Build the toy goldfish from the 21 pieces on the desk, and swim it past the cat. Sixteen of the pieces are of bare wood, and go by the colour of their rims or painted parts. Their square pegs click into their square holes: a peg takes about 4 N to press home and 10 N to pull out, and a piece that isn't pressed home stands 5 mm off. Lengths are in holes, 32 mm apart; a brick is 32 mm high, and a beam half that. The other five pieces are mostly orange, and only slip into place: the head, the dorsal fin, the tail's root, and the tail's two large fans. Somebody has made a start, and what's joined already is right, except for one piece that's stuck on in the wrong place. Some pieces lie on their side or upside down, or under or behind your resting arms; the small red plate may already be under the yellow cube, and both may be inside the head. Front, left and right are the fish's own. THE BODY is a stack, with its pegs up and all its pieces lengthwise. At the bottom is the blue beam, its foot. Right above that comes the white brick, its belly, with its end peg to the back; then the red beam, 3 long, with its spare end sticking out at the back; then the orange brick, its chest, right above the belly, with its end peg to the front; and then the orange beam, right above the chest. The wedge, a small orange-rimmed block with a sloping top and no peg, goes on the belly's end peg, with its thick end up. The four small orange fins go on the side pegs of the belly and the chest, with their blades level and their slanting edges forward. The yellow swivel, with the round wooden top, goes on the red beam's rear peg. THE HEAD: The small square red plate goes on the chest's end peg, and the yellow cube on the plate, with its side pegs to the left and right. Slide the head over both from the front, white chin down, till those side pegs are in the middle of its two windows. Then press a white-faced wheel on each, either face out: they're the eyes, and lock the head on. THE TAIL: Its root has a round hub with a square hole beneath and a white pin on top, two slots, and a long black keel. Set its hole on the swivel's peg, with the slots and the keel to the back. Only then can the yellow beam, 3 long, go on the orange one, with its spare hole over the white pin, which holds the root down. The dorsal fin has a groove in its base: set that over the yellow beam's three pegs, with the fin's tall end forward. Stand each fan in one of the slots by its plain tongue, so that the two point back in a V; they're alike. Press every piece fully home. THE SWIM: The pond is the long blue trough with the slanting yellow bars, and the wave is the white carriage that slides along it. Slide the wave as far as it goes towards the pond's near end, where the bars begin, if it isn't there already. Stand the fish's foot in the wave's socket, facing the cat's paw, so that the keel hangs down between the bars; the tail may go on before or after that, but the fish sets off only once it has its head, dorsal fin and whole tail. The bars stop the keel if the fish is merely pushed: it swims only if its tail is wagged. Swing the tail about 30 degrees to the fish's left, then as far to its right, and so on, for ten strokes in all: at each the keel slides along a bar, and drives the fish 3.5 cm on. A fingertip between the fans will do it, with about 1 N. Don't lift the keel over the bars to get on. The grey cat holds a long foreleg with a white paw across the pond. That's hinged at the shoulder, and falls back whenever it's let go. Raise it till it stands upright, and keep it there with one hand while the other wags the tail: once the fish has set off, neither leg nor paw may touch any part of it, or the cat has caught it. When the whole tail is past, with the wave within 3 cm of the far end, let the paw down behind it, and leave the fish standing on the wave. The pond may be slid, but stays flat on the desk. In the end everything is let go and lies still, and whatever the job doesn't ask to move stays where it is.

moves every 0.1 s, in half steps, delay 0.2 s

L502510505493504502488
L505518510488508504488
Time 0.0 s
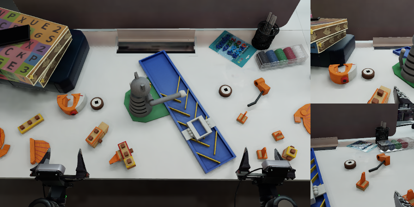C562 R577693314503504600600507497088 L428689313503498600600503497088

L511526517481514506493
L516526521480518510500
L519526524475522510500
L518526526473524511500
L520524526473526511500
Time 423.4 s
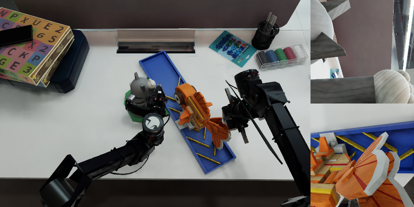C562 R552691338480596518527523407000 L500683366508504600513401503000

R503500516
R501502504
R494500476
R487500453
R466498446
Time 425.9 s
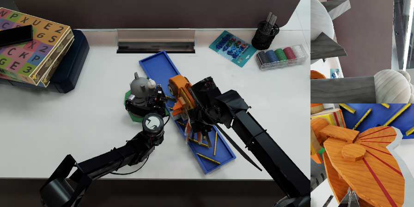C562 R525691336475594524526530408000 L500683366508505600513401503000

R493498502
R493498502
R494498500
R494498500
R494500500
R496500501
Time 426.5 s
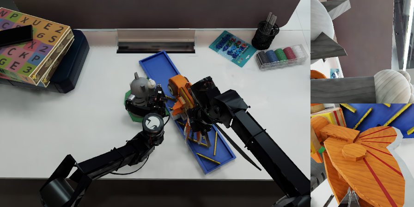C562 R524691336475594524526530408000 L500683366508505600513401503000

hold
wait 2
R515500493
R532502488
R559500496
R573498509
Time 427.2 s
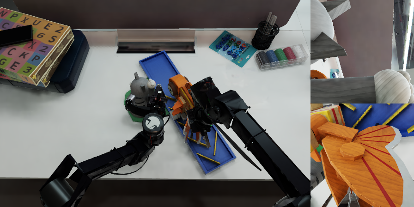C562 R525691335474594523525530408000 L500683366508505600513401503000

R561500509
R553502513
R553502519
R548500543504498501500
R533500561507498505500
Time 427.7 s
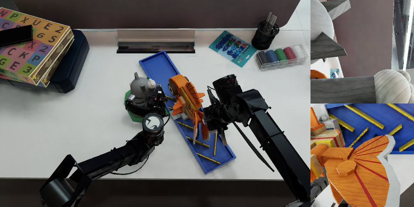C562 R537691338472593524524531408000 L500683366508505600513401503000

R516500550507496505500
R516500557508498503500
R521500567508500503500
R521502554506500500500
R518502538
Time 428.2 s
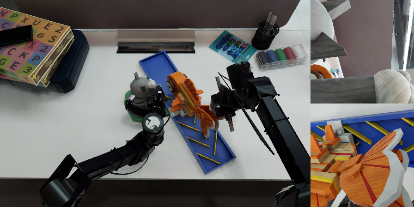C562 R542690349468591527524535409000 L500683366508505600513401503000

R513500530503500497500
R511500517
R509502503
R502502475
R496502452
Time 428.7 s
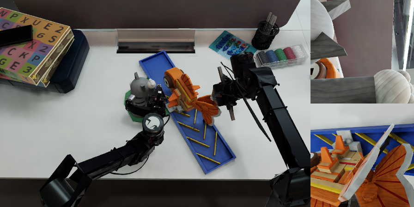C562 R544690359466589530523539411000 L500683366508505600513401503000

R475498444
R455496448
R464498464
R463498474
R455500478503504499500
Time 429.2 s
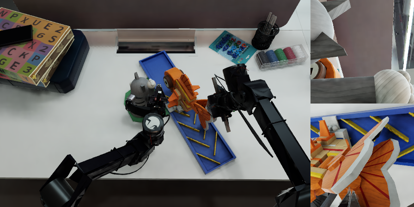C562 R538691348466589529525538411000 L500683366508505600513401503000

R441500494505502504500
R446498515506502506500
R456498527508504507500
R460496517506502506500
R465496509505502504500
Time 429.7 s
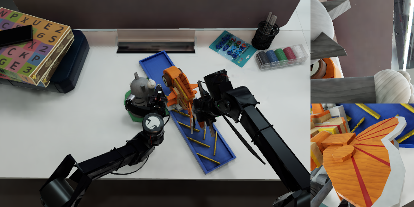C562 R526691346464588531523541412000 L500683366508505600513401503000

R469496504503500503500
R475496504
R482496504503502503500
R490498505
R490498505
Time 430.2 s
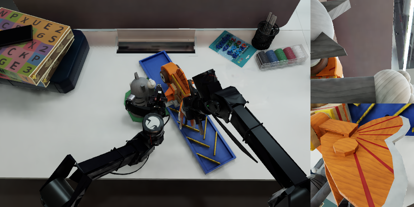C562 R519690348461586534521544413000 L500683366508505600513401503000

R489500507
R487500508
R487500508502500501500
R494498504
R499498504
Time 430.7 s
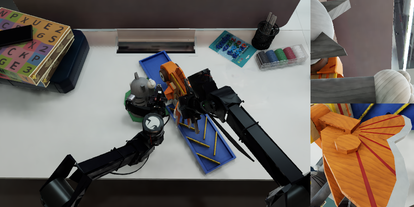C562 R516690349461585534520545413000 L500683366508505600513401503000

hold
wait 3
R517500500
R534502499
R557500506
R571498515
